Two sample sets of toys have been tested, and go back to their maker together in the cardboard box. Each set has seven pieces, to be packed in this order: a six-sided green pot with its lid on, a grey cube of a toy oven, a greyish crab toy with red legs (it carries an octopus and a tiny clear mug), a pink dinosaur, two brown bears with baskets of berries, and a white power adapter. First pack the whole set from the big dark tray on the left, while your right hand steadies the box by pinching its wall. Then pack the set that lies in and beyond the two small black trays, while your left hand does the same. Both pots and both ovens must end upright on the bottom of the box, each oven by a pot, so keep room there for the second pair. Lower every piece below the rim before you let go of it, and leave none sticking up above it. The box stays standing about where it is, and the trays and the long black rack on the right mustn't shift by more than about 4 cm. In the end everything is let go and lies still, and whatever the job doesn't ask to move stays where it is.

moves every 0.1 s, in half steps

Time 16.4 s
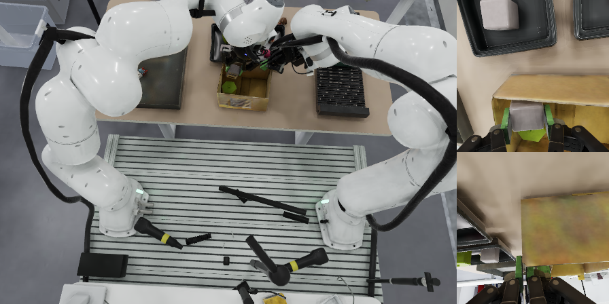C570 R532722416437577510486501401004e600611313 L505726413473596503595528486041e433624342

L500550503
L500532503
L499530501
L500518503501500499514
L500506503503500500505
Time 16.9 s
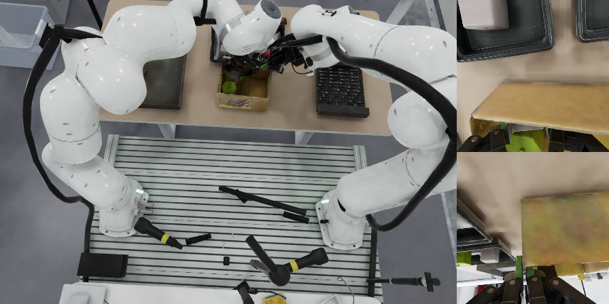C570 R532722416437577510486501401004e600611313 L505733413473596503595527486041e434625344

L499498501501500501505
hold
hold
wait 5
L499468501
L499436501
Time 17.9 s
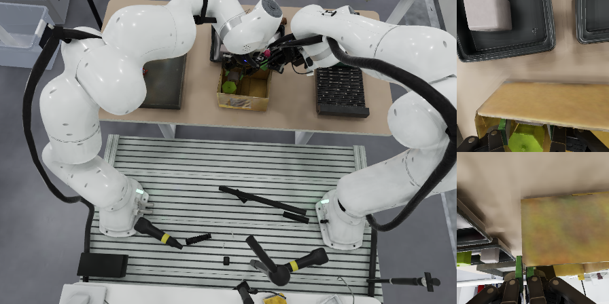C570 R532722416437577510486501401004e600611313 L505730414472596504595528487045e433624343

L492404500
L489402497
L460436502497506497506
L433466505496514493506
L392494508496518490511
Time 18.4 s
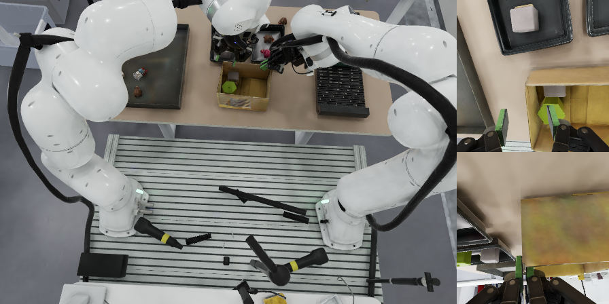C570 R532722416437577510486501401004e600611313 L494712415475597505595526480052e425618335

L375500508499522487506
L370512507496524487505
L371520509496524487500
L375532510495524489500
L377538509495524489500
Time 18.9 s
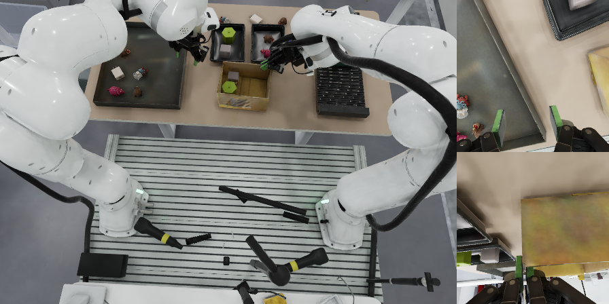C570 R532722416437577510486501401004e600611313 L463715419484599505591517461058e411610321

L378544508495522489500
L378544510495522489500
L379544509495524489500
L381544511495524489500
L391540509496522490500
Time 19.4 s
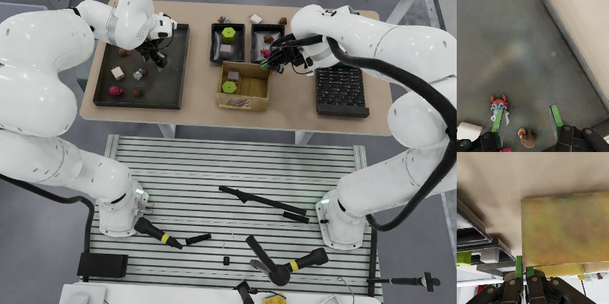C570 R532722416437577510486501401004e600611313 L427727422495600501580505440058e403609317

L398538508496520490500
L428528508497514491500
L450520506497510494500
L486508502500506497500
hold
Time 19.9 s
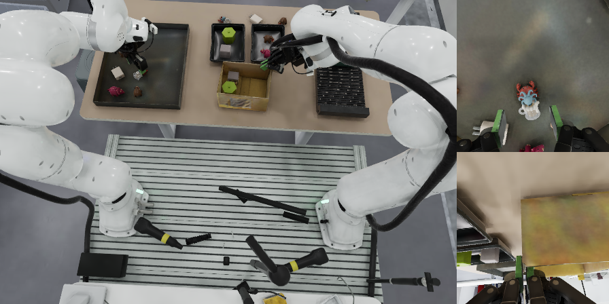C570 R532722416437577510486501401004e600611313 L412733423499600499574500433058e401609319

hold
hold
hold
L503524497500490500500
L502546496500480500500
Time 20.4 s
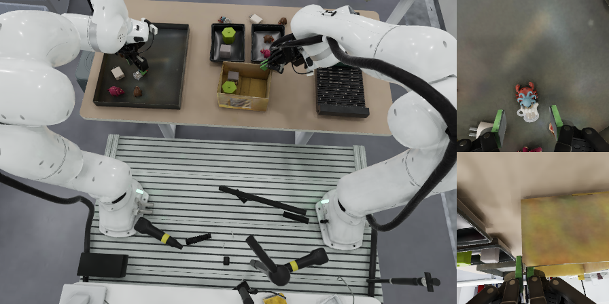C570 R532722416437577510486501401004e600611313 L413735422500600499577500436058e401609320

L501550499500486500500
L500534503
L499510501501500499460
L500502500501500499460
L500500500500500500460
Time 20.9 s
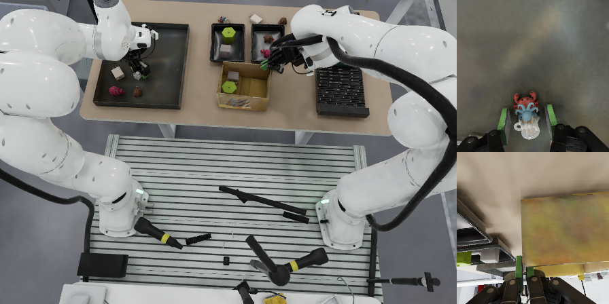C570 R532722416437577510486501401004e600611313 L413742423500600500580500439047e402610324

L500500500500500500466
L500500500500500500475
L499500499500500500478
L499500499500500500478
L499500499500500500478
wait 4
L500482500
L500464500
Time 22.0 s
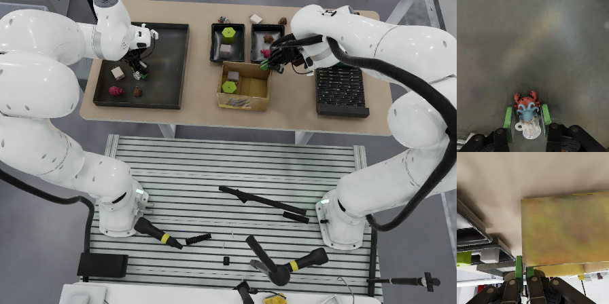C570 R532722416437577510486501401004e600611313 L413741423500600500580500439035e402610324

L500446500
L500442500
L500466500
L500490500
L499506501
